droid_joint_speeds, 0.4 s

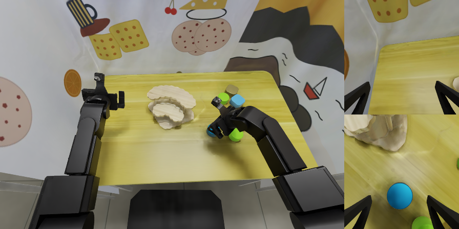R joints -8 18 14 -84 -17 33 59, 517 -163 89, 35 33 -88, 70 -71 1, 84. L joints 6 -9 1 87 0 1 -33, 614 288 170, 86 12 -49, 5 -99 -16, 99. Torso joints 0. Base. Camera 219 22 668, 50 0 -86, 1 -100 0

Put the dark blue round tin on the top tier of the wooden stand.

[0.00, 0.00, 0.03, 0.07, 0.05, 0.00, -0.11, 0.15, 0.00, 0.00, 0.00, 0.00, 0.00, 0.00, 0.00, 0.01, 0.000, 0.000, 0.000, 0.000]
